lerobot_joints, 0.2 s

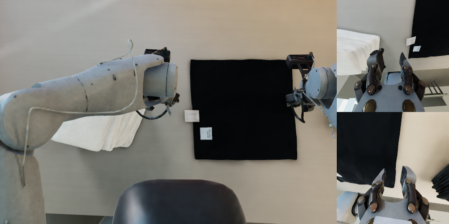R joints -1 -39 -24 -69 15 11 57, 447 -361 43, 0 8 -100, 10 -99 -7, 41. L joints -20 -81 39 -82 -68 42 -32, 414 36 130, 0 -5 -100, -2 -100 5, 39. Camera 189 7 1271, 17 1 -99, 5 -100 0
{"right_j1.pos": -0.8, "right_j2.pos": -39.4, "right_j3.pos": -23.8, "right_j4.pos": -69.1, "right_j5.pos": 15.2, "right_j6.pos": 10.6, "right_j7.pos": 57.0, "right_grip.pos": 34, "left_j1.pos": -19.6, "left_j2.pos": -81.1, "left_j3.pos": 38.7, "left_j4.pos": -81.8, "left_j5.pos": -68.0, "left_j6.pos": 42.3, "left_j7.pos": -32.1, "left_grip.pos": 32}

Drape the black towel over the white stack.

{"right_j1.pos": -1.4, "right_j2.pos": -39.4, "right_j3.pos": -23.8, "right_j4.pos": -69.2, "right_j5.pos": 15.8, "right_j6.pos": 11.5, "right_j7.pos": 56.8, "right_grip.pos": 33, "left_j1.pos": -15.1, "left_j2.pos": -86.8, "left_j3.pos": 37.4, "left_j4.pos": -74.9, "left_j5.pos": -69.2, "left_j6.pos": 43.3, "left_j7.pos": -31.1, "left_grip.pos": 33}
